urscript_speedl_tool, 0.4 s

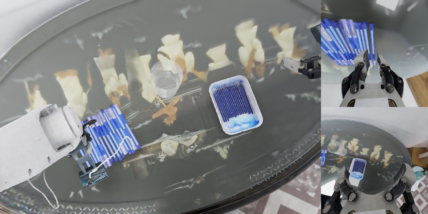R 328 757 366, -39 57 73, 88 -2 48, 126. L -224 1000 176, 0 100 0, -87 0 -50, 21. Camera 1029, 0 96 28, 100 0 0

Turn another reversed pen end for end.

speedl(in_tool([0.000, 0.000, 0.000, 0.00, 0.00, 0.00]), a=5) # right
rq_move(0) # right
speedl(in_tool([0.008, -0.062, 0.001, 0.00, 0.00, 0.08]), a=5) # left
rq_move(236) # left
